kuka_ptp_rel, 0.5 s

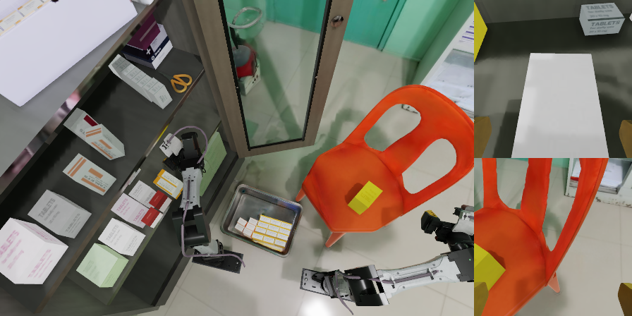R joints -65 90 96 -61 -47 -49, 267 -509 309, 83 -4 -55, -2 -100 4, 94. L joints 21 95 72 -21 -39 -30, 372 485 194, 30 79 -54, 93 -37 -2, 89. Camera -34 -8 1257, 36 19 -91, 22 -97 -11

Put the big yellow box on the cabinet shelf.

L: PTP_REL {A1 -5.05, A2 -5.26, A3 -2.15, A4 -6.40, A5 -3.50, A6 -4.66}
L: GRIP(88.7)
